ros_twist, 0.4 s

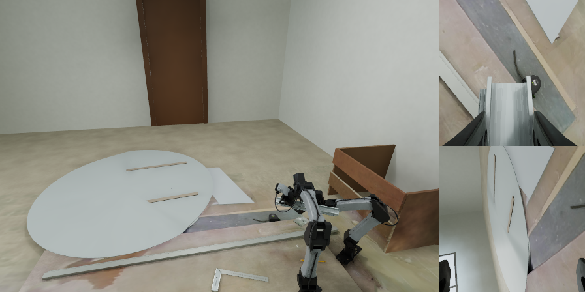R 369 -115 286, 95 9 -30, -30 -3 -95, 94. L 337 53 389, 69 -2 -73, 39 -84 39, 35. Camera -350 1040 1242, 73 -55 -40, -60 -80 0

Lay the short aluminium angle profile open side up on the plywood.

right_twist: {linear: {x: 0.033, y: -0.110, z: -0.139}, angular: {x: -0.22, y: 1.00, z: -0.11}}
right_gripper: {position: 0.094}
left_twist: {linear: {x: -0.039, y: 0.044, z: -0.251}, angular: {x: 0.41, y: 0.24, z: 0.67}}
left_gripper: {position: 0.025}
